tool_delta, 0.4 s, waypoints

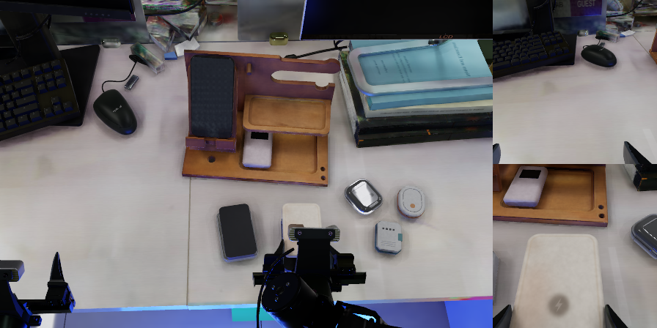R 99 792 290, -1 50 87, 100 1 1, 66. L -325 731 244, -3 25 97, 100 5 2, 88. Camera 854, 1 87 49, 100 -1 0

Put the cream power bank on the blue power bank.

R477506499498498498480 L500500500
